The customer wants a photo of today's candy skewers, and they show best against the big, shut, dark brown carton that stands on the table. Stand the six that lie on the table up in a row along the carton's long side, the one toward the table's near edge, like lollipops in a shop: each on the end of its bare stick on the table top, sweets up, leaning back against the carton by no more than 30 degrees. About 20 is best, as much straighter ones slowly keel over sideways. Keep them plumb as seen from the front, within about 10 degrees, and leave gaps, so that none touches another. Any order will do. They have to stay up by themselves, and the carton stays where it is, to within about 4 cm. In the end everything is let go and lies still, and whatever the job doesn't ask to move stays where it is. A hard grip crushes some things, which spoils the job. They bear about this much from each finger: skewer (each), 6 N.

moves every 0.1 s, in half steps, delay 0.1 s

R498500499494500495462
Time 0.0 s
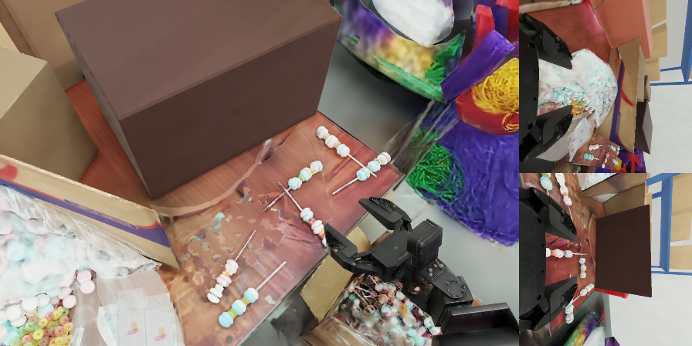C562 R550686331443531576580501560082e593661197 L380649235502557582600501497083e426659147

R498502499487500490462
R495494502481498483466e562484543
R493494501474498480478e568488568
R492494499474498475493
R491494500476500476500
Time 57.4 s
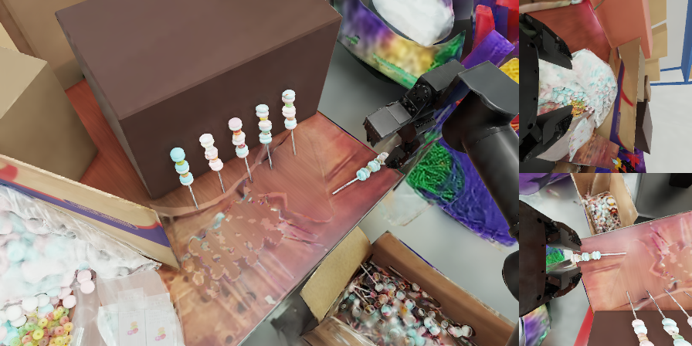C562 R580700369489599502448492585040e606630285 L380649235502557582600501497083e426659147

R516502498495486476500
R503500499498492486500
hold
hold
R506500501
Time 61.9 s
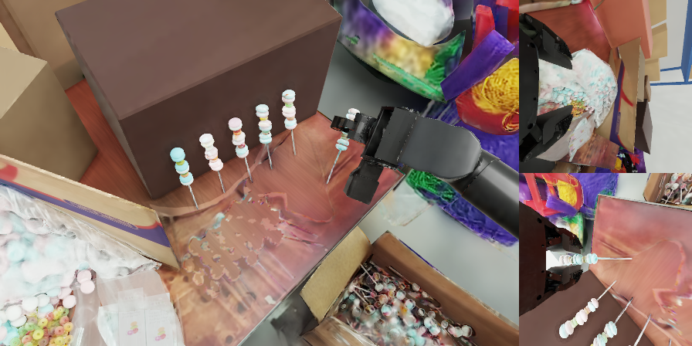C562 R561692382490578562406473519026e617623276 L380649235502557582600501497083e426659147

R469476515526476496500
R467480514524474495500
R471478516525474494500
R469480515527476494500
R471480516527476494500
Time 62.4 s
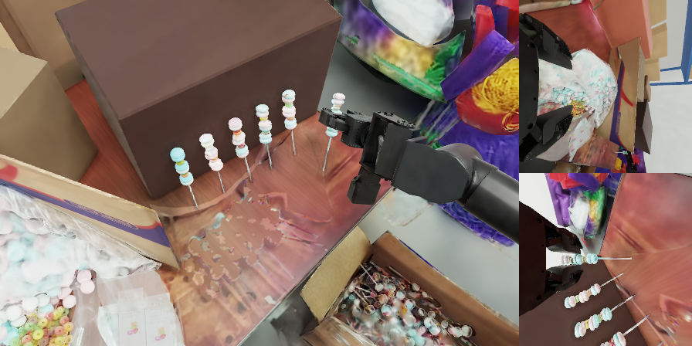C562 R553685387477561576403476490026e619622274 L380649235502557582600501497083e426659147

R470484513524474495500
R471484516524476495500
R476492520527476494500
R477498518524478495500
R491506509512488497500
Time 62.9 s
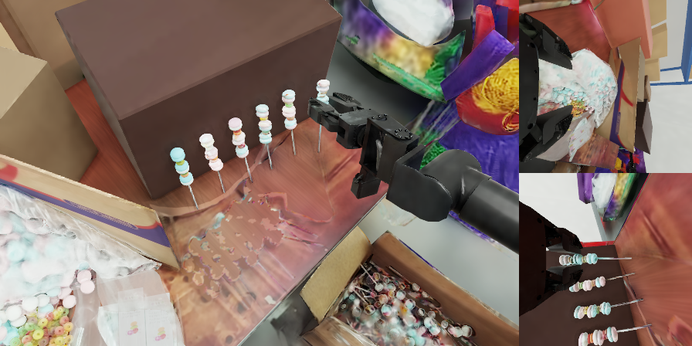C562 R544680392461542582408487463026e618624274 L380649235502557582600501497083e426659147

R493508510512488497500
R491510511517484497500
R493518510514486498500
R499514506507492499500
R499510506507494499500
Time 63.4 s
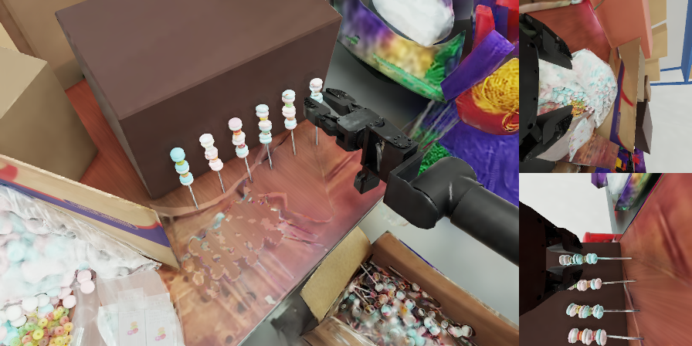C562 R542681395451533581413494450026e616629274 L380649235502557582600501497083e426659147

R497508507512490497500
R496516505512490499500
R500514504507494499500
R501514503
R501506503
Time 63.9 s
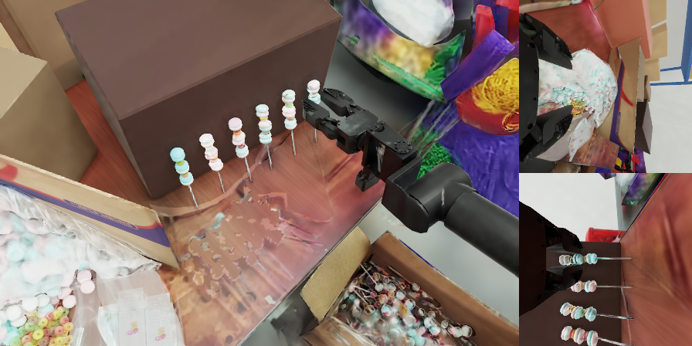C562 R541684396446527580417499444026e614633275 L380649235502557582600501497083e426659147

hold
hold
hold
R499502497500500500509
R499502497500500500509
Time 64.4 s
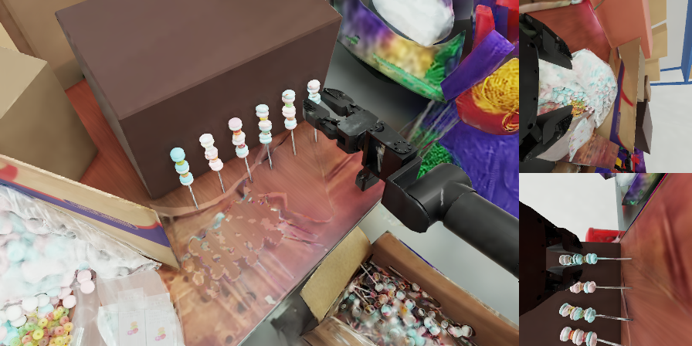C562 R541684396446527580417500444027e613634275 L380649235502557582600501497083e426659147

R498502499500500500507
hold
hold
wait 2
R507498490500500500507
R513498482500500500507
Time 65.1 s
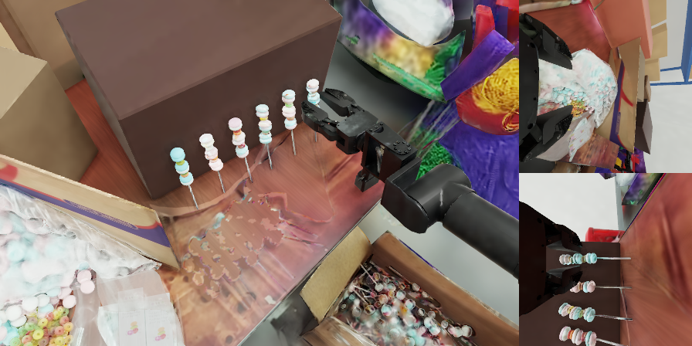C562 R541684396446527580417500444035e614633274 L380649235502557582600501497083e426659147

R526500466498500499505
R532500453
R534490448
R528484451
R519486467
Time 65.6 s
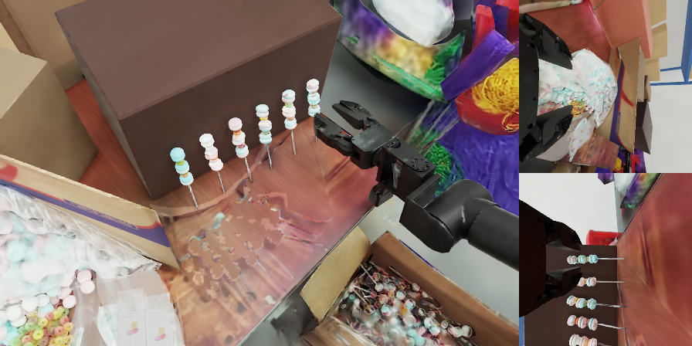C562 R548683386447527580417499445040e621624270 L380649235502557582600501497083e426659147

R515476472
R518458471
R511456481
R501468487
R499484493
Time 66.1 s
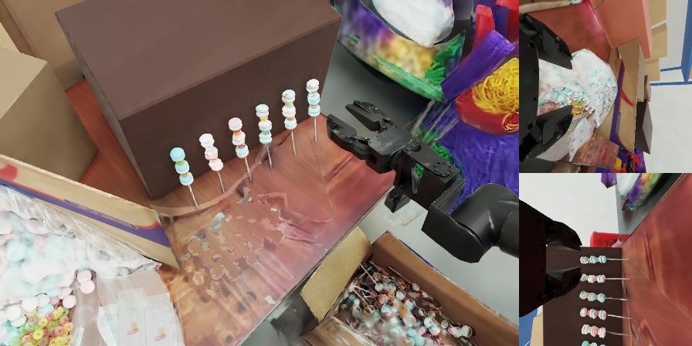C562 R552674380446527580417499444040e625611268 L380649235502557582600501497083e426659147

R501494498
hold
hold
hold
hold
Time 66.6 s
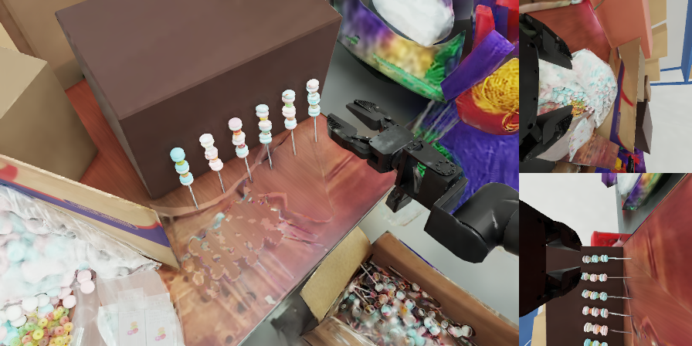C562 R552673380446527580417499444040e625609268 L380649235502557582600501497083e426659147

hold
hold
hold
hold
hold
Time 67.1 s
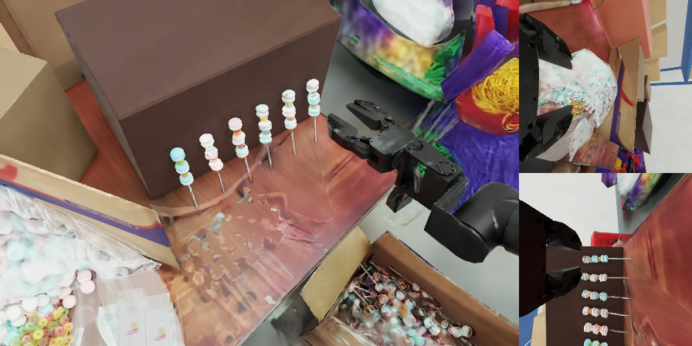C562 R552673380446528580417499444040e625609268 L380649235502557582600501497083e426659147

hold
hold
hold
hold
hold
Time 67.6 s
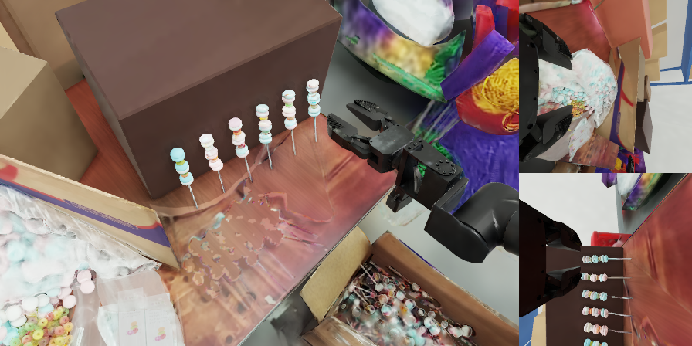C562 R552673380446528580417499444040e625609268 L380649235502557582600501497083e426659147

done
